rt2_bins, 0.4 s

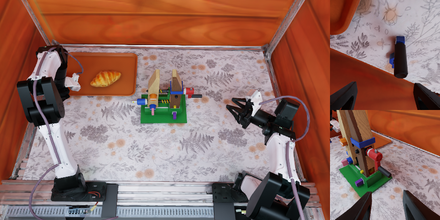R 288 -265 212, 64 73 -24, 75 -66 -1, 36. L 378 462 81, -23 38 -90, -80 -59 -5, 59. Camera -146 5 957, 48 -2 -88, 0 -100 3

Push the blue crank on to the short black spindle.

0 128 128 128 128 128 128 151 127 129 124 128 129 127 86
